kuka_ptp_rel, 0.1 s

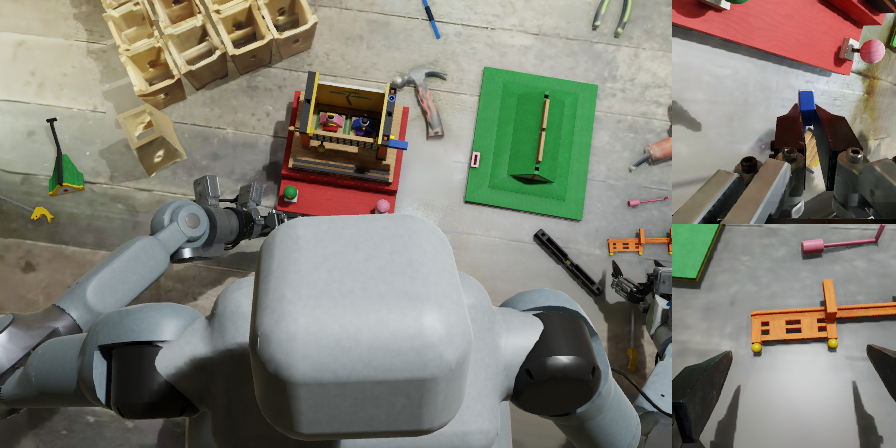R joints -97 58 52 50 28 16 -38, 167 -615 41, 72 -2 -69, -3 -100 0, 88. L joints 65 -39 16 -98 -100 32 -10, 258 85 121, 13 -65 -75, 9 -75 66, 8. Camera 13 18 1544, 17 -1 -99, -3 -100 0

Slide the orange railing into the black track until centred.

R: GRIP(87.0)
L: PTP_REL {A1 -1.71, A2 0.92, A3 0.99, A4 0.82, A5 6.17, A6 -0.28, A7 6.42}
L: GRIP(0.0)
